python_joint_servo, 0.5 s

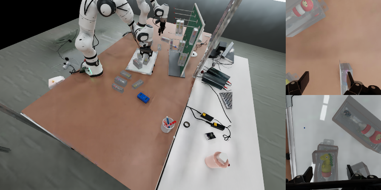R joints 30 25 17 -121 -10 144 130, 379 -104 80, -4 -1 -100, -97 -26 4, 72. L joints 49 -30 -69 -167 -52 144 -144, 318 498 103, 0 1 -100, 12 99 1, 76. Camera 851 -1152 876, -24 55 -80, 88 47 6
right.servo_j([0.528, 0.429, 0.301, -2.120, -0.170, 2.514, 2.263])
right.gripper.move(0.072)
left.servo_j([0.861, -0.532, -1.198, -2.909, -0.913, 2.512, -2.506])
left.gripper.move(0.076)

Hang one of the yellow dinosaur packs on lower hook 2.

right.servo_j([0.569, 0.477, 0.259, -2.107, -0.223, 2.571, 2.310])
